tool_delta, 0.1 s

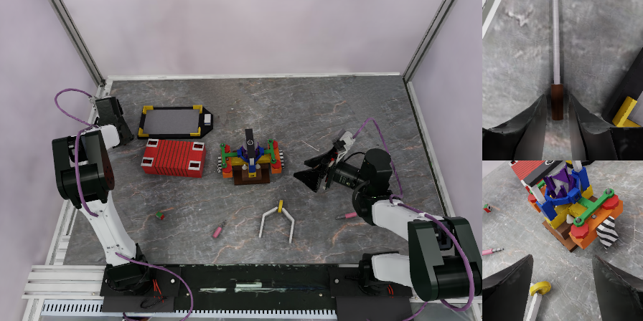R 148 815 450, -84 12 53, 54 34 77, 59. L -434 937 640, -34 73 60, 87 0 49, 20. Camera 956, -3 86 50, 100 3 0

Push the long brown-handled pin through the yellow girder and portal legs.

R500500500500500500501 L500501500500499500480
